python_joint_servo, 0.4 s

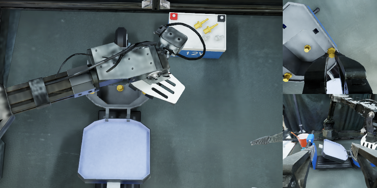R joints -1 -56 68 1 -15 -1, -1 -170 308, 1 100 4, 100 -1 1, 69. L joints 21 29 -18 0 79 -39, 167 16 107, 1 1 -100, -52 -85 -1, 11. Camera 9 18 883, 19 1 -98, 2 -100 -1
right.servo_j([-0.021, -0.978, 1.188, 0.018, -0.266, -0.015])
right.gripper.move(0.069)
left.servo_j([0.366, 0.504, -0.316, 0.008, 1.379, -0.683])
left.gripper.move(0.011)

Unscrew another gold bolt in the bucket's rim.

left.servo_j([0.382, 0.466, -0.257, -0.012, 1.340, -1.933])
left.gripper.move(0.000)
